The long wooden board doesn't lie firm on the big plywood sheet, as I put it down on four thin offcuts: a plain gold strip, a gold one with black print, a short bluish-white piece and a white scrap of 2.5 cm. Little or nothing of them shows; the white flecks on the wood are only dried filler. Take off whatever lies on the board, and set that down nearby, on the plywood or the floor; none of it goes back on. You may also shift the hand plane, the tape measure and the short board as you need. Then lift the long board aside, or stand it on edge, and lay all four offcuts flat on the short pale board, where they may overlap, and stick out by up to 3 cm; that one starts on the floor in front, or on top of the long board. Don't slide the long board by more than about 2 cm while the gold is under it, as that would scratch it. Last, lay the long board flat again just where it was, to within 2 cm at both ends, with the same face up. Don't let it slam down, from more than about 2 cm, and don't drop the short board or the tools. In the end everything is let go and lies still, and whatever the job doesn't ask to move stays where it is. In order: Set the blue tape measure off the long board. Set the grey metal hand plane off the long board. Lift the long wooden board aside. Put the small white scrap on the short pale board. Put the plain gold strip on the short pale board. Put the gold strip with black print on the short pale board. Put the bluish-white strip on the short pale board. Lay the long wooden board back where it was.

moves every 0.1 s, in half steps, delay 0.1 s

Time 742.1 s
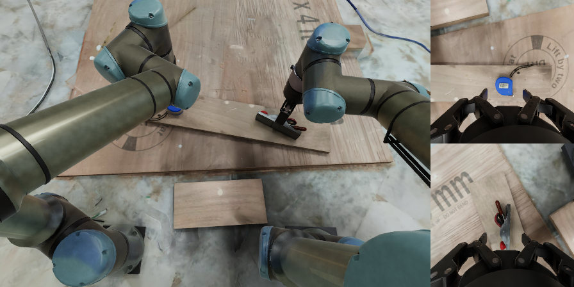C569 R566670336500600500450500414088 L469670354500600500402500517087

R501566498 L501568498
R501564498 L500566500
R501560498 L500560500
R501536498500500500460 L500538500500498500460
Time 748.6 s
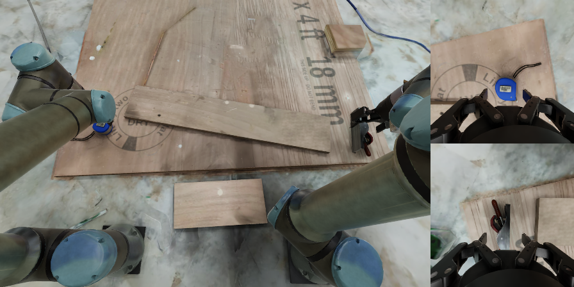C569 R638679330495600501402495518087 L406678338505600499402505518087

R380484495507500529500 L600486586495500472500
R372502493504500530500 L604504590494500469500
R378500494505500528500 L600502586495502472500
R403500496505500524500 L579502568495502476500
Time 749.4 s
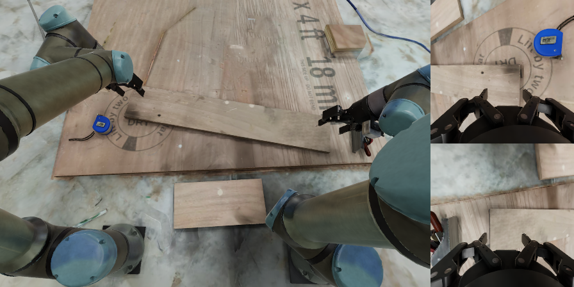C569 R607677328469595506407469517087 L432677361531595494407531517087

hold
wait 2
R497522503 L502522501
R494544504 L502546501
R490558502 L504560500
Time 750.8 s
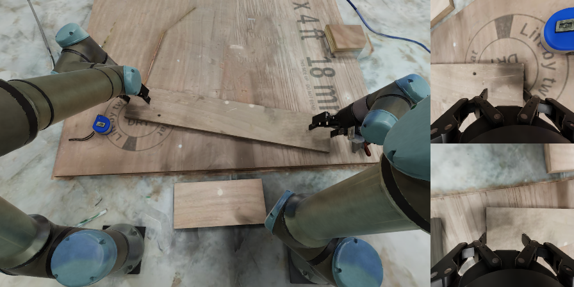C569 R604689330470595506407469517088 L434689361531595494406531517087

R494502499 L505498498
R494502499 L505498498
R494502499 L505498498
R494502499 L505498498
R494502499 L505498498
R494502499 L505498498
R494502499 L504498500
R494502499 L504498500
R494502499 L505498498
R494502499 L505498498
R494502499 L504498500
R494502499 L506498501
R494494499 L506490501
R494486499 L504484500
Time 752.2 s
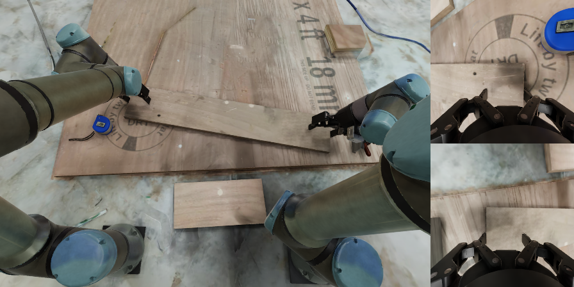C569 R604689330470595506406469517088 L434689361530595494406531516087

R495480502 L507476503
R497480507 L508476508
R501488527 L511482529
R504494545 L516490547
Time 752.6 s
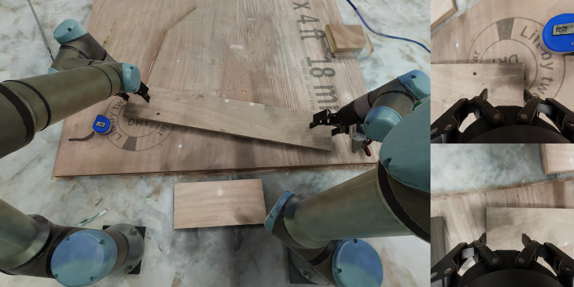C569 R604686330470595506407469517088 L434686361530595494406531516087

R509500572 L522496573
R512500586 L523498585
R514500601 L526498599
R515502603 L527498602
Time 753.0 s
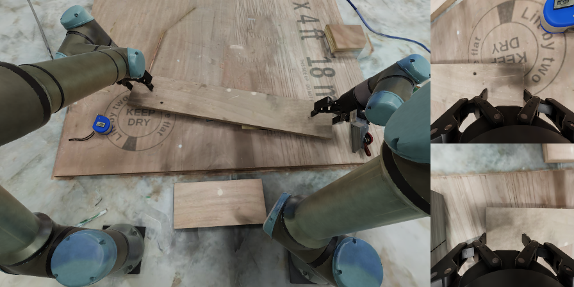C569 R607685344470595506406469517088 L437685375530595494406531517087

R516502606 L528498604
R515502605 L528498604
R512500595 L526500595
R511502588 L525500588
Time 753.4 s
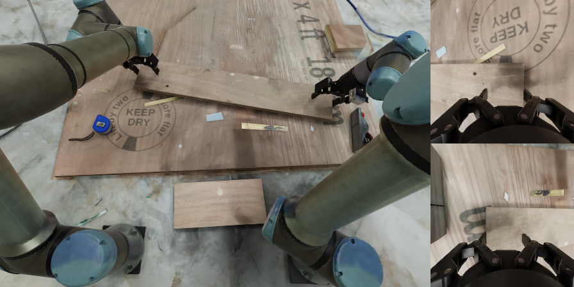C569 R611685363470595506406469517088 L440685394530595494406531517087

R506506564 L520504564
R503510547 L516506547
R499516522 L511514520
R497520512 L509518510
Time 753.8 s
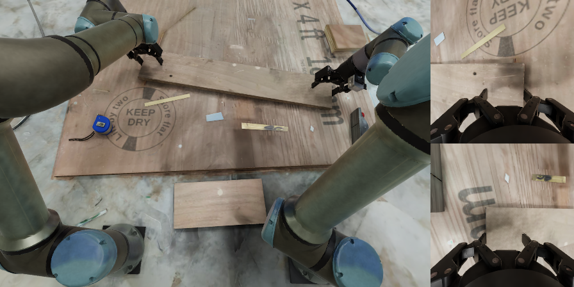C569 R613687375470595506407469517088 L443687406530595494406531517087

R495520502 L508518501
R496516500 L507514499
R505510498 L497506501
R515506496 L486502502
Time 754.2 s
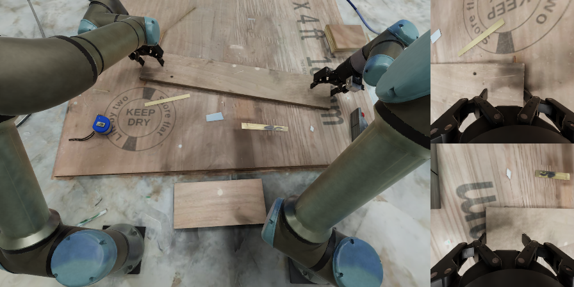C569 R613689375470595506407469517088 L443689406530595494406531517087

R515502496 L486500502
R510502498 L491502500
hold
hold
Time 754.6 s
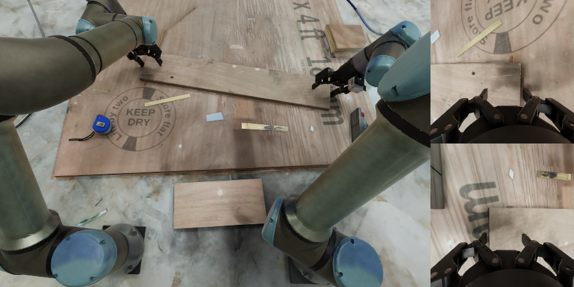C569 R615690374469595506407469517088 L441689406531595494407531517087

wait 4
R500486500 L501478498
R500472500 L502456496
R497456488499500497460 L510448478505520504460
R492450474499502493460 L520460461509536509460
R481464445497504488460 L529480439512554512460
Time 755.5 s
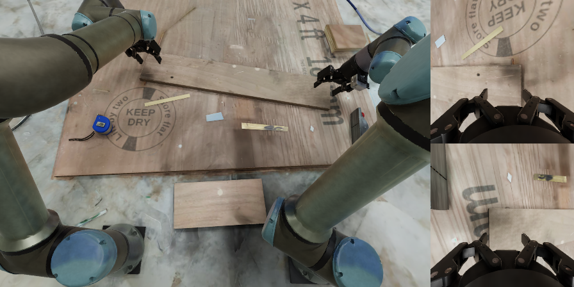C569 R615685373470595505406470518077 L442683404529595493407530523079

R472482426497504483460 L531490431512556512460
R468496415496504481475 L533494427512560512473
R469498416496506481482 L533494427512558512484
R468498415496506481500 L533496427511558514493
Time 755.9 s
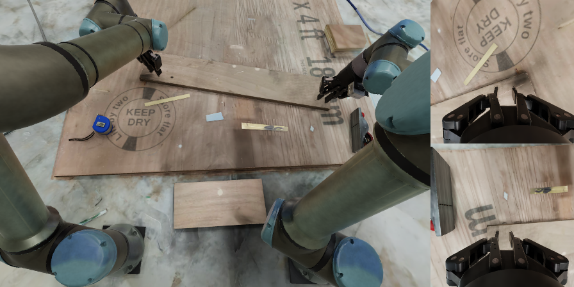C569 R610682360480598504404480521028 L447682391519598492420520557033

R468498414497506481500 L533496427514558513500
R468498415497504481500 L532496429514560513500
R469498416496506481500 L532494429512560512500
R474508431497504483500 L533500431511560514500
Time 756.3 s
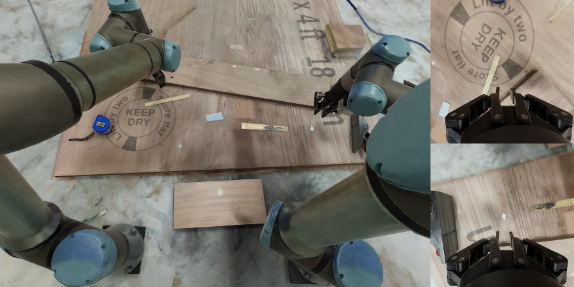C569 R604682342494600501403494525027 L454682376507600495450508586030

R479518445498504486500 L532502433512558512500
R488530468499502493500 L520522454509540509500
R494532484 L512536473505520504500
R497522497 L503532493
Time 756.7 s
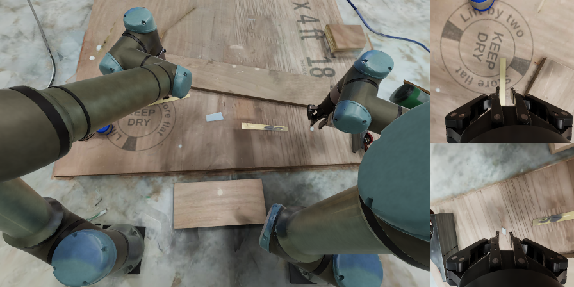C569 R602685335500600500404500527027 L458684367500600500474500597030

R498512499 L502514495
R498502499
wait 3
R500506500500502500500 L498506499
R500514500500504500500 L498514499500498500500
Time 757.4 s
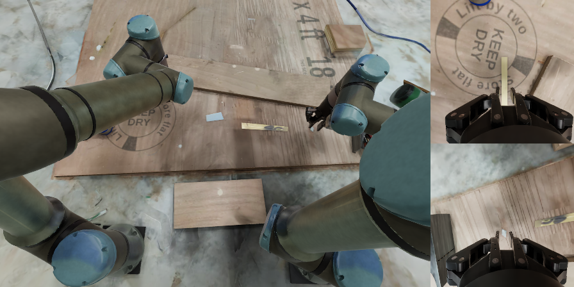C569 R602688335500600500404500527027 L459688366500600500475500597030

R500520500 L497518501
R501520498500504500500 L496520500
R501516498 L496516500
R499512497 L498512499
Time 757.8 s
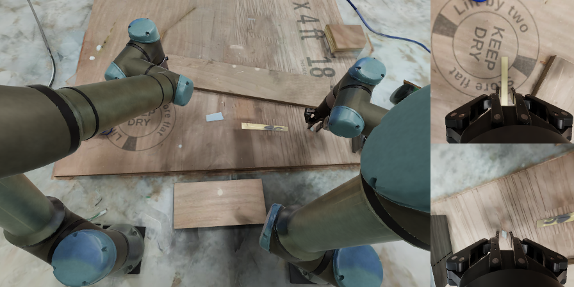C569 R602691335500600500405500530027 L458691366500600500474500597030

R500506500 L500508500
R500504500 L500504500
R500502500500500500473 L500502500500498500470
R500502500500500500473 L498502499500498500470
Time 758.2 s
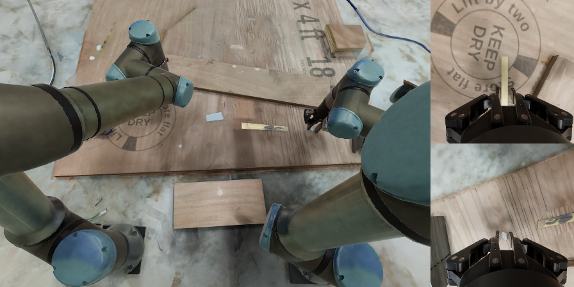C569 R602692335500600500405500530025 L458691366500600500474500597030

R500500500500500500475 L498502499500498500470
R500500500500500500489 L500500500500500500485
R500500500500500500489 L500500500500500500485
R500500500500500500489 L500500500500500500485
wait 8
R500484500 L501478498
R500470500 L502456496
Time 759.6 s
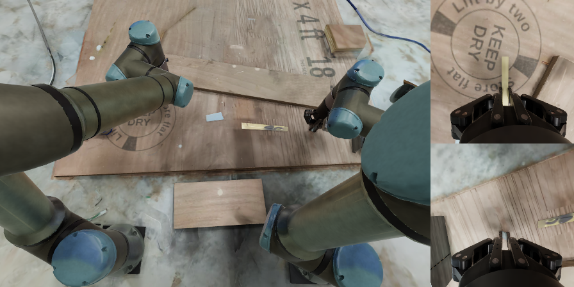C569 R602692335500600500405500530011 L458691366500600500474500596015

R491452491 L514446464
R480448482500498500490 L527454433501504498490
R455462458500494500490 L539474397
R438482442500490500490 L545488384500506500490
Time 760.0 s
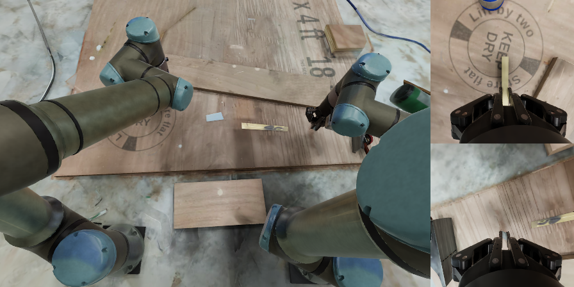C569 R598683332500600500404500529011 L462683356500600500475500597015

R426496430500488500490 L549498375
R427498433500488500490 L548498377500506500490
R426500430500490500490 L548498377
R424500429500490500490 L548498377501506498490
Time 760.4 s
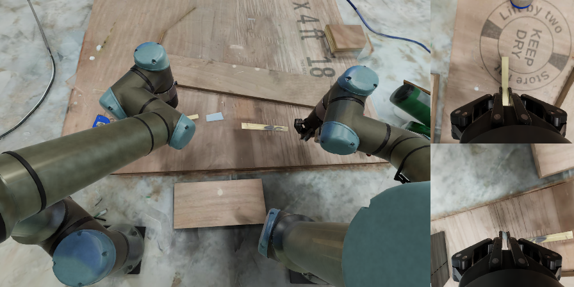C569 R585683319500600499402500522011 L470683332500600499478501598015

R424498429500490500490 L549496375503506499490
R424498429500488500490 L548498377500506500490
R426498430500488500490 L548498377500504500490
R424500429500488500490 L546498376500504500490
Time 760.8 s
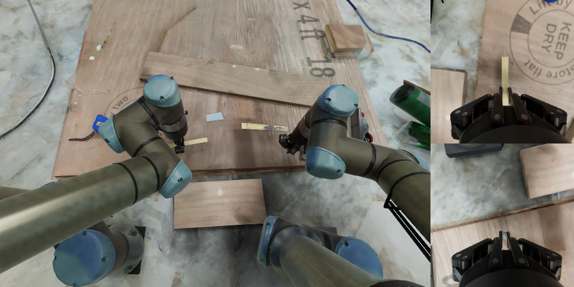C569 R571683306500600500401500515011 L479683310500600500481500598015

R424500429500490500490 L547498374501506498490
R424500429500490500490 L546498376
R426500430500490500490 L549500375500506500490
R426500430500490500490 L549498375
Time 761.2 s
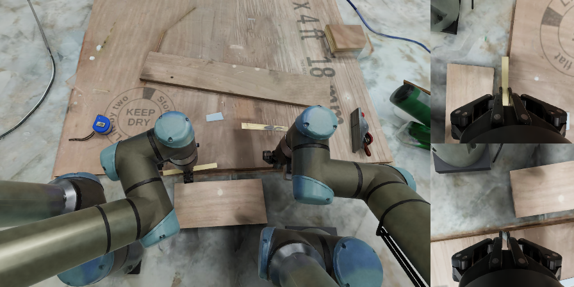C569 R557683293500600499400500508011 L488683286500600500484500599015

R428500431500490500490 L547500374500506500490
R429500433502490501490 L546500376
R443510446500490500490 L544502382500506500490
R455522458500492500490 L542502387
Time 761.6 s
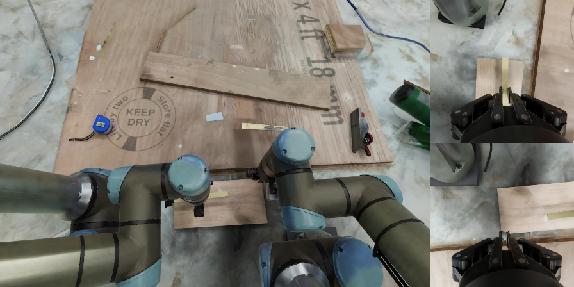C569 R544683281500600500400500502011 L497683264500600500487500599015

R477534479 L527524424
R490542489 L514544458
R501536498 L505550489
R501528498 L502538495
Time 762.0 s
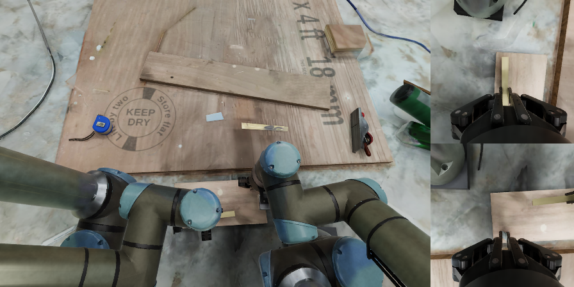C569 R541689278500600500400500500011 L500688254500600500488500599015

R500512500500500500514 L500518500500502500514
R500506500500500500514 L500508500500502500514
R500500500500500500514 L500500500500502500514
L500500500500500500508
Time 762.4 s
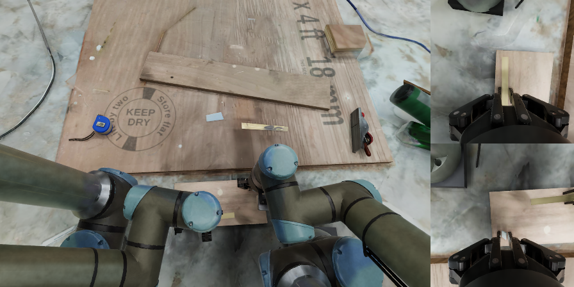C569 R541691278500600500400500500025 L500691253500600500489500599029

hold
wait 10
R500474500 L500478500
R501450503 L502454501
R505440524502516501512 L506442536501498498516
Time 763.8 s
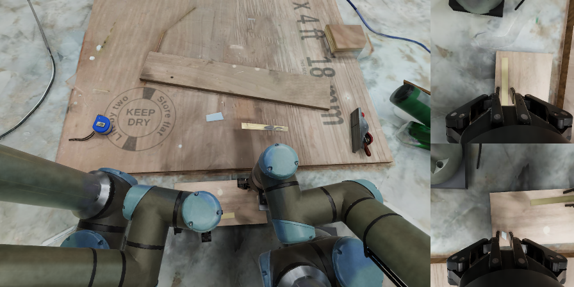C569 R541687278500600499400500500025 L500688253500600500489500599029

R509454539502532501512 L508448571500498500516
R515474564500552500512 L508470611500496500515
R518488574500560500500 L509488622
R520500583500566500500 L508502630500496500500
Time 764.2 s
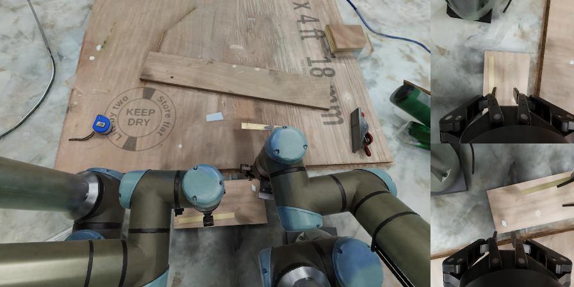C569 R543681286500600500402500522037 L501681267500600500488500599045

R521500581500566500500 L509500631
R522500584500566500500 L509500631500496500500
R522500584500566500500 L509500631500496500500
R520500583500564500500 L509500631500494500500
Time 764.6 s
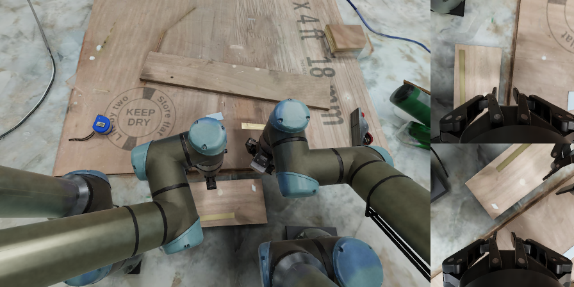C569 R548681302500600500423500564038 L503681294500600500485500599044

R520500583500564500500 L509500631
R520500583500566500500 L509500631500496500500
R520500583500566500500 L509500631
R520500583500566500500 L509500633500496500500
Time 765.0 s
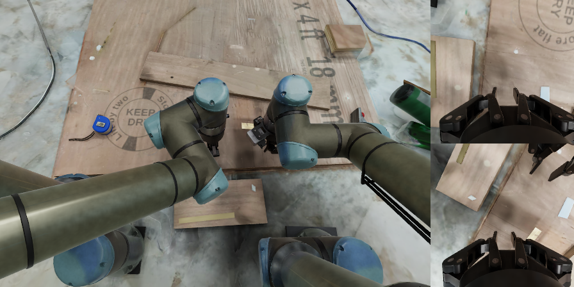C569 R551681316500600499451501587038 L504681315500600500483500598044

R520500583500564500500 L507502632500496500500
R520504579500566500500 L507506626500494500500
R519508574500566500500 L506510619
R512528551500544500500 L506528579
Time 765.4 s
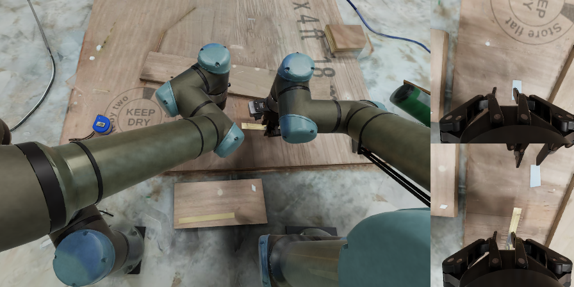C569 R555682332500600499497501600038 L506682342500600500479500598044

R507544534500522500500 L503544543
R503536512 L501536512
R503516503 L498516505
hold
